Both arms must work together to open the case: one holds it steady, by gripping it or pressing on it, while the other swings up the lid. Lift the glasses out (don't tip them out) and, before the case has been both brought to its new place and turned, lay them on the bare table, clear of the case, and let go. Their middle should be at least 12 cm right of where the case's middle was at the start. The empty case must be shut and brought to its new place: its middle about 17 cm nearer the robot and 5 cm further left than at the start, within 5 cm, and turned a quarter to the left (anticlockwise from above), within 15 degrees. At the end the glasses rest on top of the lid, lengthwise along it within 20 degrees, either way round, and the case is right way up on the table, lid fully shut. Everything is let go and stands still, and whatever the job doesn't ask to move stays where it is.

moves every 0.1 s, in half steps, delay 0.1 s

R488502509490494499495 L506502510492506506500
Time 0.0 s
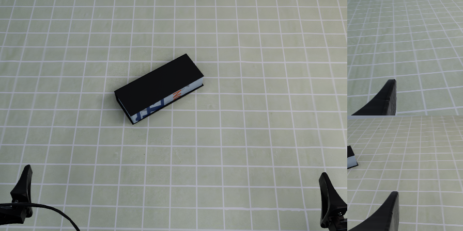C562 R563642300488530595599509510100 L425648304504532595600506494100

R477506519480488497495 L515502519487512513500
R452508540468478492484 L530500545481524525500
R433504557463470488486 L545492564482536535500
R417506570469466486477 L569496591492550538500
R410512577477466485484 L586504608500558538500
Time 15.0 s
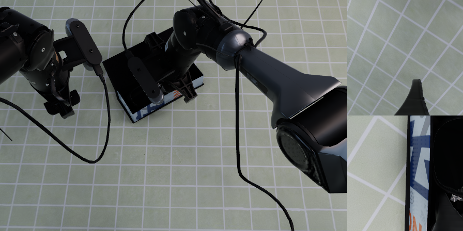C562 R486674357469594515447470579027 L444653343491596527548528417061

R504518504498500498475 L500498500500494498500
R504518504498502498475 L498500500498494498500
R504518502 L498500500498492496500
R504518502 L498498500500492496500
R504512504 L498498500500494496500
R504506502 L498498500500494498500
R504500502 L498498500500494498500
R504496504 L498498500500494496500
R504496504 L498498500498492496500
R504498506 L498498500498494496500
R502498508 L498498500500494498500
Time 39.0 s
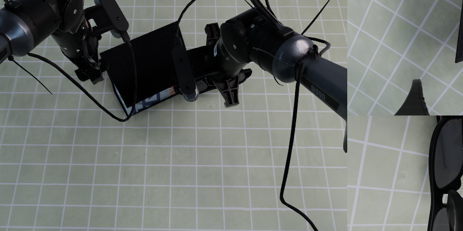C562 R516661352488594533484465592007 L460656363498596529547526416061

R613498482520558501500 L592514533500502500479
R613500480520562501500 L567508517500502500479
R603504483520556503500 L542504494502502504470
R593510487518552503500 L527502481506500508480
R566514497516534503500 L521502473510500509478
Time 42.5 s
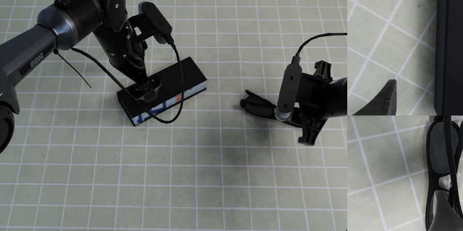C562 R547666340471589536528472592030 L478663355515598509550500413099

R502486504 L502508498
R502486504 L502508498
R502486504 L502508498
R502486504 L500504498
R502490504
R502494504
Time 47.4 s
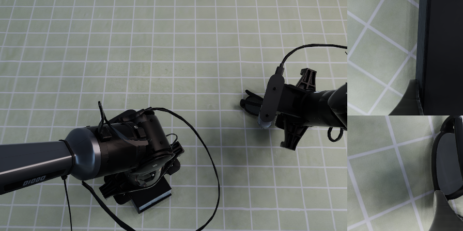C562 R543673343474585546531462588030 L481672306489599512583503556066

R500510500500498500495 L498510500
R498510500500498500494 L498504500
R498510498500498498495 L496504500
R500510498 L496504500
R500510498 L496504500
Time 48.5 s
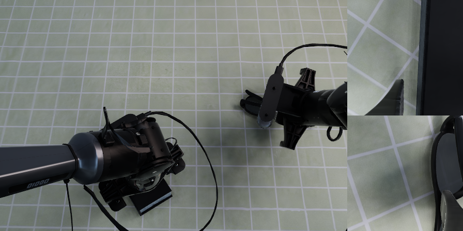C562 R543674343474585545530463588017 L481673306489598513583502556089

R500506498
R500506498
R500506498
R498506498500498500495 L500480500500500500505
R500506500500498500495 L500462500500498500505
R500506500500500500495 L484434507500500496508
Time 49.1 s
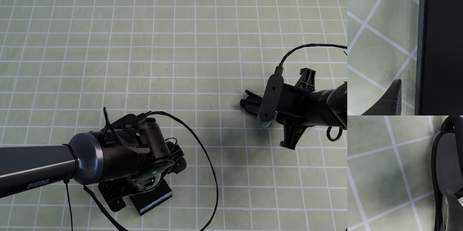C562 R543674343474585545530463588013 L481672306488598513583502556094

R500506498500500500495 L471410513502504492506
R500506496500498500495 L437420525501508482500
R502508494500500500495 L408440539503510474500
R502510494500500500495 L388460544502512470500
R502510492498500500495 L388468546504514468500
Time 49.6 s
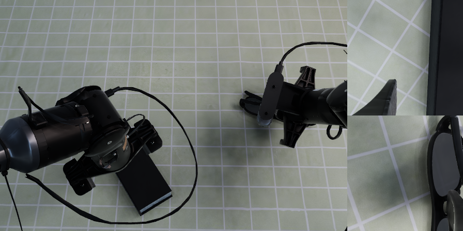C562 R543673344475585546530461587007 L466659311500599513584493553099

R500510492498498500495 L392466547506516466500
R500510492498498500507 L392464545506518466500
R502502492 L402466543506518466500
R502494492 L410468539506516468500
R502484492 L433474525505514476500
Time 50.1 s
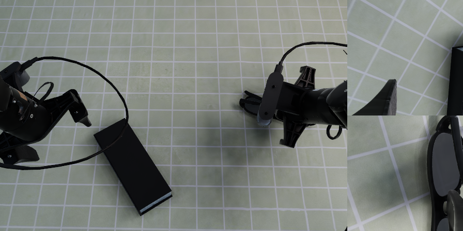C562 R543673344475585546530461587007 L444654320525596515584471547099

R500474492 L453476520505512482500
R500476496 L479484513503508490500
R500482500 L492488508502506494500
R500488500 L500490506
R500490500 L502490506
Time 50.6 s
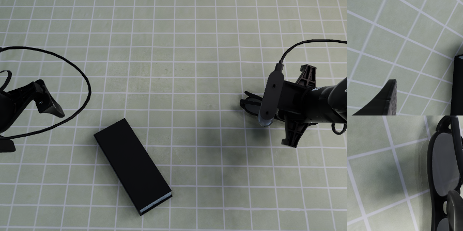C562 R543671343475586545529462588007 L437652322532594515583465542099

R500490502 L502492506
R500490502 L502492506
R500490502 L502492506
R500492500 L502492506
R500492502 L502492506
R500492502 L502494504
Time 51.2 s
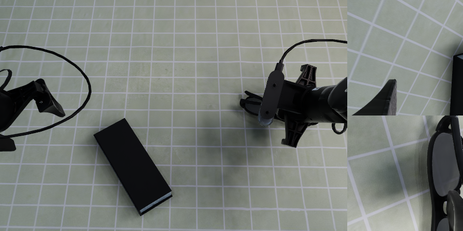C562 R543671343475586545529462588007 L438651323533593515583464542099

R500492500 L502496502
R500492502
R500492502
R500492502
R500492502
R500492500
R500492500
R502494500
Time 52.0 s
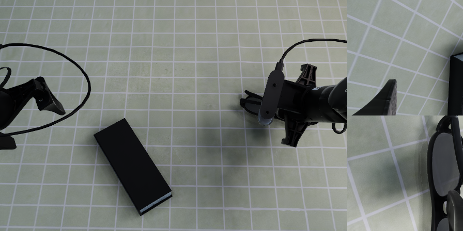C562 R543670343475585545529462588007 L438651323533593515583464542099

R502496500
hold
hold
hold
hold
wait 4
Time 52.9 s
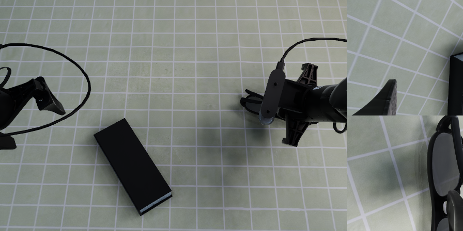C562 R543670343474585545529462588007 L438651323533593515583464542099

R494484498500504500500
R490468497500508500500
R476444491498516502500
R465430486498520502500
R443434475496526504500
R426446468496528502500
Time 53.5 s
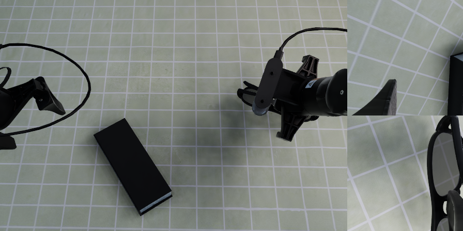C562 R536658341479586547540464584007 L438651323533593515583464542099

R408470463496530502500
R400486461496530502500
R394496459498532504500
R392502459498532504500
R392510457496530502500
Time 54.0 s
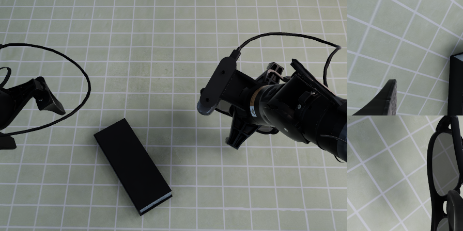C562 R518654333487586549556465575007 L438651323533593515583464542099

R392510457496530502500
R392512455496530500500
R392512455496530500500
R392512455496528500500
R392512453496528500500
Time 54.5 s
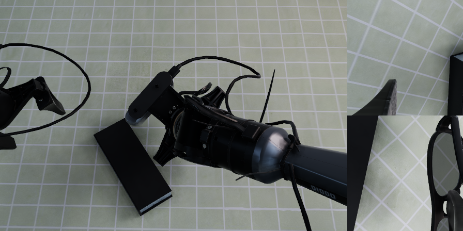C562 R495654325495587549571468563007 L438651323533593515583464542099

R398512455498526500500
R406512457498524498500
R428512466498520498500
R447514473498514496500
R473514481498508496500
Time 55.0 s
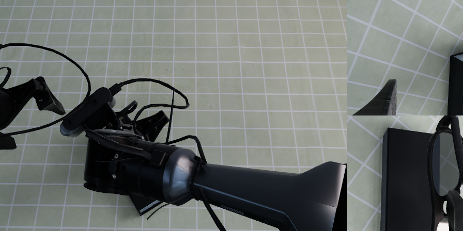C562 R476655319502587550580469551007 L438651323533593515583464542099

R487514487
R496512490
R498512492
R498512492
R498514492
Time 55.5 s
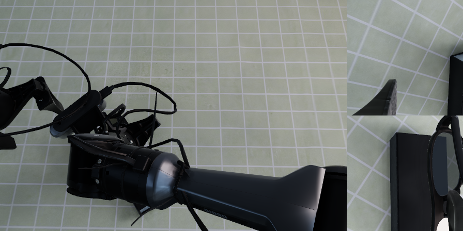C562 R475655318503587550581469549007 L438651323533593515583464542099

R498514492
R498514492
R498512492
R498514492
R498512492
R498510492
R498510492
R498510492
R498508494
R498506494
R498506496
R498506496
R500506496
R500504496
R500504496
R498504496
R498504496
R500504496
R500504496
R498518494500500496500
R498530490502502494500
R498540490504502492500
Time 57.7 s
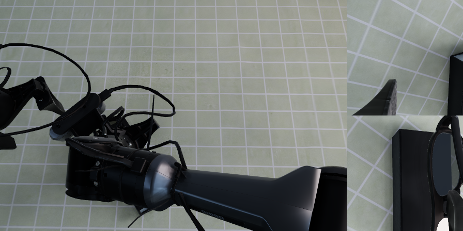C562 R474657317505587549581468549007 L438651323533593515583464542099

R500542492506502492500
R502536498504500494500
R504532500
R502522502
R498514502
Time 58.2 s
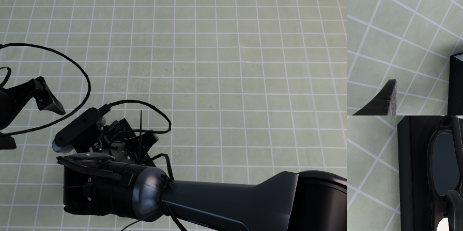C562 R475663316509586550581465547007 L438651323533593515583464542099

R498508502
R498506504
R498506502502498498514
R498506502502498498513
R498506504502498498508
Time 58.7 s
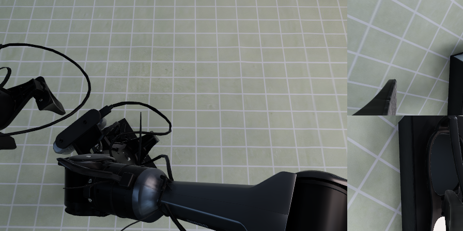C562 R475664316509586549581465547020 L438651323533593515583464542099

R496504504
R496502502
R496502502
R496502504502496500506
R496502504502496500506
R496502502
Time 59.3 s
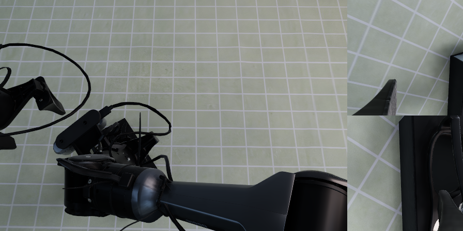C562 R475664316509586549581465547025 L438651323533593515583464542099

R498502504
R498502504
R498502502
R498490496
R497478488
R493458476500496504500
R492440468498496508500
R508428468495498514516
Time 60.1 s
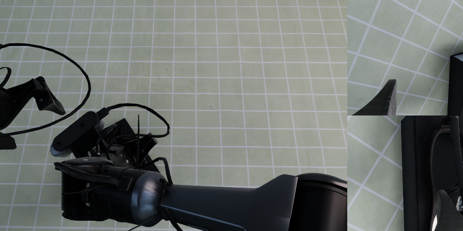C562 R474660313507586550581466547025 L438651323533593515583464542099

R524424469493498518516
R566440489493498512527
R599458509494498504520
R617472526496498500530
R622474534496498498521
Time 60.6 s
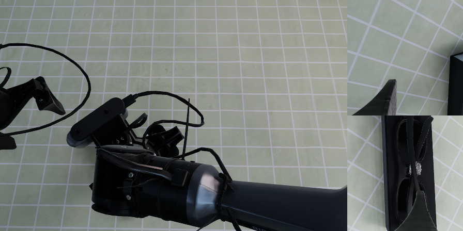C562 R488647312502589546584473548069 L438651323533593515583464542099

R612476528496496500525
R599478525496496500515
R573484518498494500513
R553490513498496500507
R526496505
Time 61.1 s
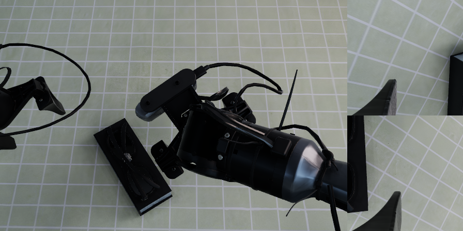C562 R508642317503589545584473548099 L438651323533593515583464542099

R510500501
hold
hold
hold
hold
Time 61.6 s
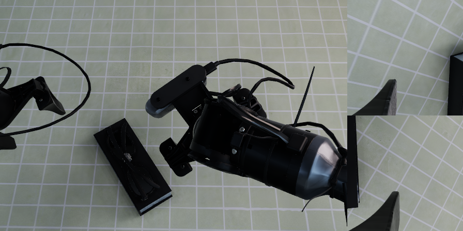C562 R509642317503590544584474548099 L438651323533593515583464542099

hold
hold
hold
hold
hold
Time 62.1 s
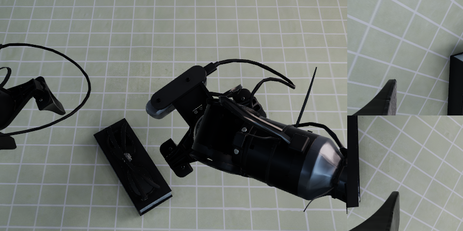C562 R509642317502590544583474549099 L438651323533593515583464542099

hold
hold
hold
hold
hold
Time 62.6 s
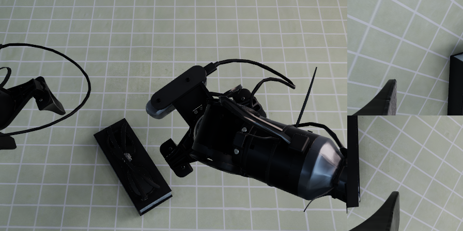C562 R509642317502590544583474549099 L438651323533593515583464542099

done
